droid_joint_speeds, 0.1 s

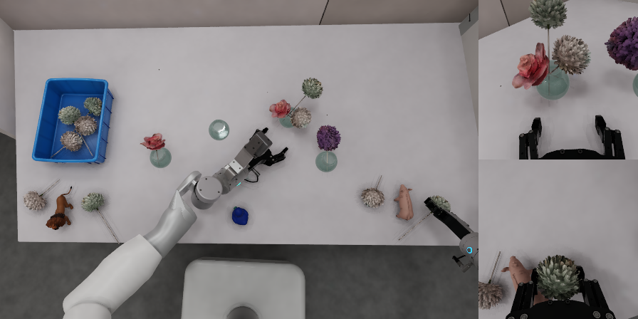R joints -23 47 26 -100 91 53 -26, 366 -526 60, 62 -3 -79, -43 -85 -31, 47. L joints -40 15 63 -60 -42 7 -5, 570 -124 29, 61 -69 -39, -75 -66 0, 72. Camera 295 -15 895, 25 -1 -97, -4 -100 0

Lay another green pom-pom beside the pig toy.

[-0.14, 0.21, -0.14, 0.07, 0.07, -0.25, 0.13, 0.75, -0.03, 0.00, -0.01, 0.06, -0.02, 0.01, -0.02, 0.00]
